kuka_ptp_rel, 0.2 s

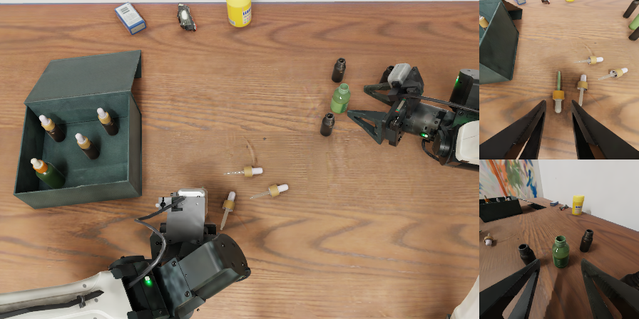R joints -10 128 55 37 -65 -32, 452 -178 53, 51 83 -25, 85 -53 -2, 61. L joints -60 72 16 -5 -42 -50, 207 113 54, 76 2 -65, 1 -100 -1, 36. Camera 6 -4 711, 44 7 -90, 5 -100 -5

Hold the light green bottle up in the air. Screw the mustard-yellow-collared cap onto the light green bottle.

R: PTP_REL {A1 1.35, A2 2.27, A3 0.83, A4 3.10, A5 1.08, A6 1.69}
R: GRIP(61.6)
L: PTP_REL {A1 1.35, A2 3.60, A3 -1.43, A4 6.50, A5 0.94, A6 2.04}
L: GRIP(42.6)
